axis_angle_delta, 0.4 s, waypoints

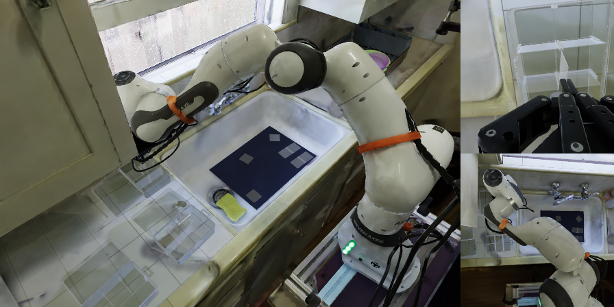R 677 333 102, 9 2 -100, 2 100 3, 1. Camera -49 565 868, 51 -46 -73, -67 -74 0

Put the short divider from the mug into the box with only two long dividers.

position: -0.2 0.1 0.1; rotation: 0.58 -0.36 0.73 1.8; gripper: 0.0
